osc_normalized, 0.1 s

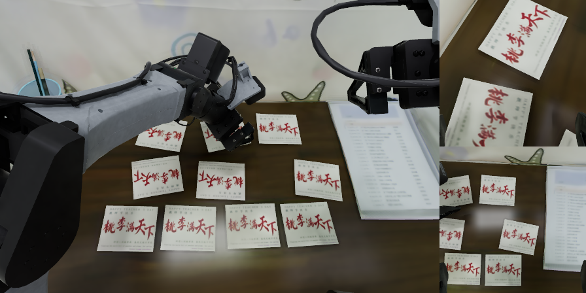R 272 -276 323, 49 -2 -87, 0 -100 2, 98. L 403 -121 78, 21 -59 -78, -92 -39 5, 98. Camera 62 -15 580, 48 -11 -87, -11 -99 6

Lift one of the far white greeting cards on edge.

[0.000, 0.000, 0.000, 0.000, 0.000, 0.000, -1.00, 0.011, -0.034, -0.038, -0.005, -0.003, -0.039, -1.00]
